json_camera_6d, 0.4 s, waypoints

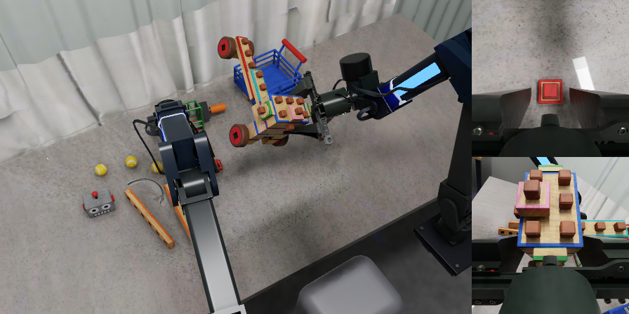R 108 -88 1041, -96 27 9, -24 -94 25, 63. L -58 15 1238, 49 39 78, 27 78 -56, 48. Camera 1037, -1 -59 -81
{"right": {"position": [0.108, -0.088, 1.041], "rotation": [-0.151, -0.221, -0.964, -0.244, -0.936, 0.253], "gripper": 0.063}, "left": {"position": [-0.058, 0.015, 1.238], "rotation": [0.833, -0.480, -0.276, 0.266, 0.784, -0.560], "gripper": 0.048}}

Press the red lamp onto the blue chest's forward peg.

{"right": {"position": [0.108, -0.088, 1.041], "rotation": [-0.150, -0.219, -0.964, -0.243, -0.937, 0.251], "gripper": 0.022}, "left": {"position": [-0.052, 0.019, 1.248], "rotation": [0.829, -0.490, -0.268, 0.278, 0.778, -0.564], "gripper": 0.048}}
